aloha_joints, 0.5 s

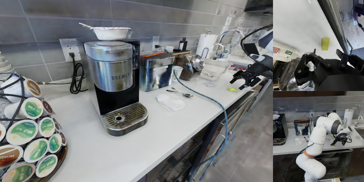R joints -42 25 1 -112 43 127 -125, 518 -317 37, 33 43 -84, -80 61 0, 86. Camera 328 606 370, 73 -47 -50, -54 -84 1
[-0.742, 0.441, 0.018, -1.961, 0.750, 2.221, -2.177, 0.97]

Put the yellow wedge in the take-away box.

[-0.740, 0.474, 0.021, -1.953, 0.764, 2.240, -2.199, 0.64]
